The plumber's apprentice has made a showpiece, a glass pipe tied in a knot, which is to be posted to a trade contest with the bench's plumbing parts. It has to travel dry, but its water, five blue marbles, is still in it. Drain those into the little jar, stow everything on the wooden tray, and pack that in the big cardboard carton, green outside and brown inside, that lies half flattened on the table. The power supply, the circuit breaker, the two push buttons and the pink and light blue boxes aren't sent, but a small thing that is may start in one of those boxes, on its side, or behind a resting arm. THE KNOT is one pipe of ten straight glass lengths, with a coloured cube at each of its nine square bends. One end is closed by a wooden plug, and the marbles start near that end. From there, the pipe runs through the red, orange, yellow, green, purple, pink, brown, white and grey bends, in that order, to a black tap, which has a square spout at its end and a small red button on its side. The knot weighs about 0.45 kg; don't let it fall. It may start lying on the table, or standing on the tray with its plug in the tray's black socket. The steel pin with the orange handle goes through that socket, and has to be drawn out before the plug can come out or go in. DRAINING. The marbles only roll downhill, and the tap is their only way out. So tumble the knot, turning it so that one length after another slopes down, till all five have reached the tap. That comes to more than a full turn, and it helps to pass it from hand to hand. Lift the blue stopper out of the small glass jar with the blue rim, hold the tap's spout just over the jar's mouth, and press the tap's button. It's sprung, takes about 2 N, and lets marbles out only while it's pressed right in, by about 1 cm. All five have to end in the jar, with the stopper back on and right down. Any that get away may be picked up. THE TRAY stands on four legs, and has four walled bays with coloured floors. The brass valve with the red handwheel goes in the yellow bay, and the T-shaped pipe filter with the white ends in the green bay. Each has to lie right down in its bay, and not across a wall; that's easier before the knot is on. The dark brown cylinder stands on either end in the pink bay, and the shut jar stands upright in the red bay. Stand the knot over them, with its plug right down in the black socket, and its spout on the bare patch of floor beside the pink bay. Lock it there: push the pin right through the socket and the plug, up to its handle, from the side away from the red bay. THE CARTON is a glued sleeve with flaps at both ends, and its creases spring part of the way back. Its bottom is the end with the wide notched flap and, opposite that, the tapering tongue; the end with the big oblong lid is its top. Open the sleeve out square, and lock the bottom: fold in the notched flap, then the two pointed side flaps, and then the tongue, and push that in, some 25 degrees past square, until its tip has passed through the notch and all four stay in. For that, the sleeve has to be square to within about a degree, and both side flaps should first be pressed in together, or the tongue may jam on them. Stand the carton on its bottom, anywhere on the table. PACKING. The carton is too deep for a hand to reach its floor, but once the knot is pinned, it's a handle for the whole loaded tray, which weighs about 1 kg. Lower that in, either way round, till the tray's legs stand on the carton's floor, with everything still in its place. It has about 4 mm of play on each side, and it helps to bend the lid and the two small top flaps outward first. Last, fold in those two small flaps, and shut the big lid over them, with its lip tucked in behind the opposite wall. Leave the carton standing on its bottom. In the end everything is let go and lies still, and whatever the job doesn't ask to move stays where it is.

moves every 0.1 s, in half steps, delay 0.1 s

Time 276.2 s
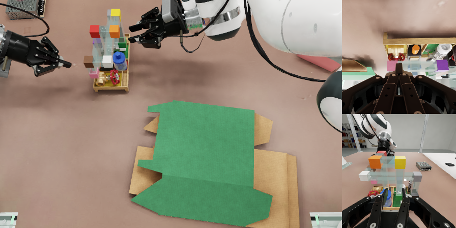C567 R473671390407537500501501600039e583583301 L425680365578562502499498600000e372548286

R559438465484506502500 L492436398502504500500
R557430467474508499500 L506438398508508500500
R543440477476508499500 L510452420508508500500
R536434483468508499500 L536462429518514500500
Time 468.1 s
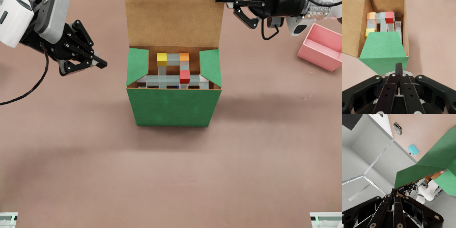C567 R527615368400500500500571430003e613543273 L465631335564577499497501400000e374537236

R499494446554506499496
R499498446554506499496
R499500446554506499496
R499504448552506499496
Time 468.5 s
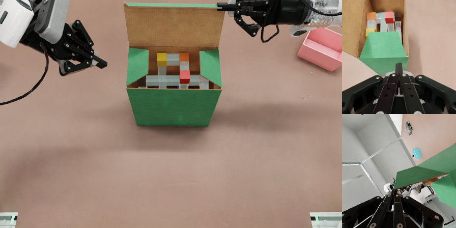C567 R527614361400500500500589454003e619541269 L465631335564577499497501400000e374537236

R499506448552506499496
R499508450552506499496
R499512450554506499496
R499514452554506499496
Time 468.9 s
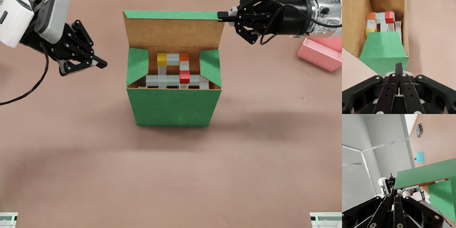C567 R527615354400500500500598481003e624539266 L465631335564577499497501400000e374537236

R499516454554506499496
R499518456552506497496
R499520458552506497496
R499522460552506497496
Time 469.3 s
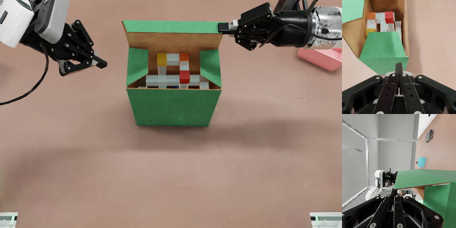C567 R527617348400499500499599510003e628539264 L465631335564577499497501400000e374537236

R499524460552506497496
R499526464554508497496
R499526466554508497496
R499528470552508499496
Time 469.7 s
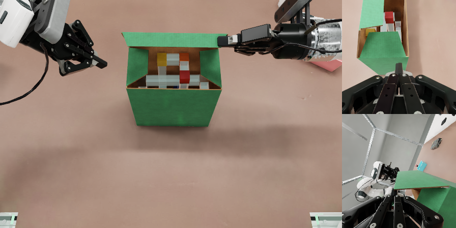C567 R527621342400500499499592539003e630538263 L465631335564577499497501400000e374537236

R499528474552508499496e510498488
R500528478552510499496
R500526482552510501496
R500524488554510503496
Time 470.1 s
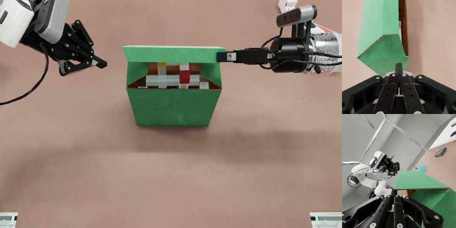C567 R527626336400501498500578563003e630538263 L465631335564577499497501400000e374537236

R500522490554510503496
R498524494554510503496
R498524494552510505496
R498528494552510505496 L526494501500500506500
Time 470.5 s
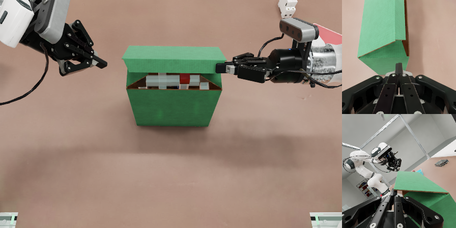C567 R527630333400502499500556583003e629538263 L465631335564577499497501400000e374537236

R498530494552508505496 L550488501500500514500
R498530496548508505496 L574482502500498520500
R498526500540508503496 L582480506498498522500
R498522504532508503496 L580484512498498520500
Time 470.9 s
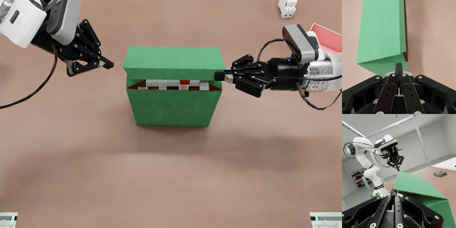C567 R527635331400502499499532595003e626539264 L472628333558581500497503400000e376537236

R498516506524508505496 L570494518496498518500
R500510506516508504496 L550502521496498514500
R500508506514508504496 L542506523494498512500
R500508506512508504496 L536506521494498510500
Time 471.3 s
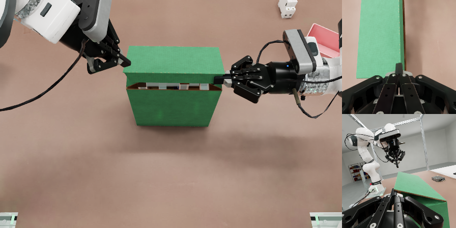C567 R527637331400502499499521598003e623539265 L480626333552585501496503400000e378537239

R500506506510508504496 L534504519496498510500
R500506506510508504496 L534504517496498508500
R500506506508508504496 L532502515496498508500
R500506506508508504496 L530502517496498508500
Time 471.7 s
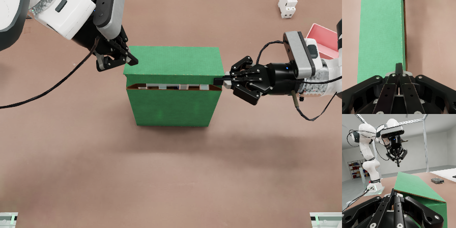C567 R527638331400502499499516599003e622539266 L483626333550587500496503400000e379537242

R500506504508508504496 L528504517496498508500
R500504506508508504496 L526504517496498508500
R500502506504508504496 L520506514496498506500
R500502506502508504496 L514508514496496506500
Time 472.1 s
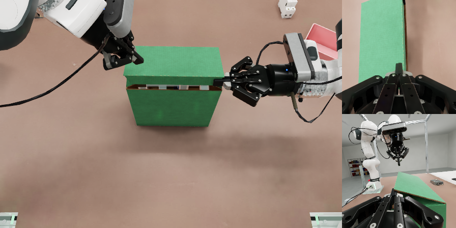C567 R527639331400502499499512599003e621540266 L486625333548588501496503400000e380537244

R500500506500508504496 L510508514496496504500
R500500506500508504496 L508508514496498504500
R500500506500508504496 L508508514496498504500
R500500504500506504496 L508508512
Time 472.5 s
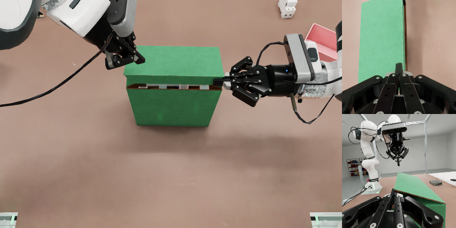C567 R527639331400501501501511599003e621540266 L486625334547588501497503400000e380537245

L508506508
L506504504
hold
L498498496
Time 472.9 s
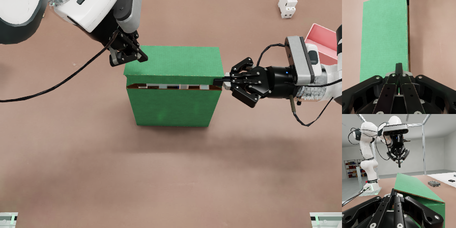C567 R527639331400499503502511599003e621540266 L488626336547588499497501400000e381537248

L496496494
L494496494
L494496494
L494498496
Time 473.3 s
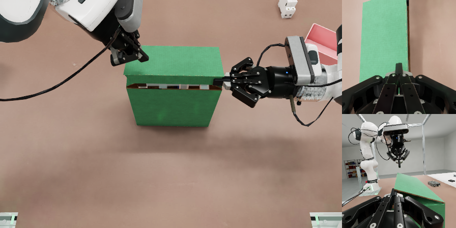C567 R527639331400499503503511599003e621540266 L488626336547588499497500400000e381537249

L494496496
L494496496
L494496496
R498506500504500498496 L514512496
R498510500508500498496 L536528497
R498510500508500498496 L534530499
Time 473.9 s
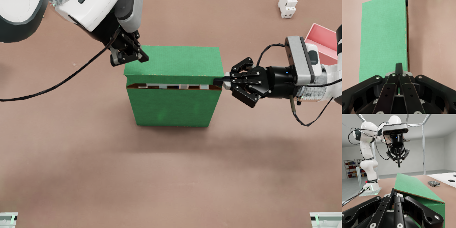C567 R527639331400499503503510599003e621540266 L488626335546589499497501400000e381537249

R498518498512500498496 L544542503
R498522498516500498496 L546550509
R498522498514500498496 L542550513
R498522498514500498496 L538550513
